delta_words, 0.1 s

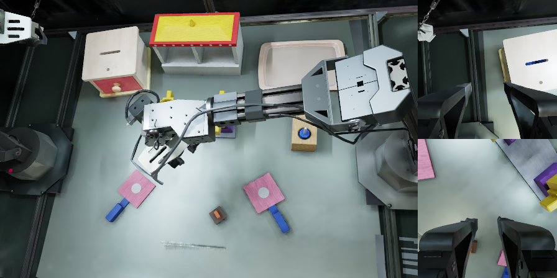R -187 725 237, -3 100 6, 73 -2 68, 23. L -542 623 516, 7 90 43, 99 0 -16, 44. Camera 854, -17 92 35, 98 18 0

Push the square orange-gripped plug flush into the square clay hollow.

R right 27 down 3 near 64 tipnear 1 cw 5 open 8 L right 0 tipaway 0 open 1
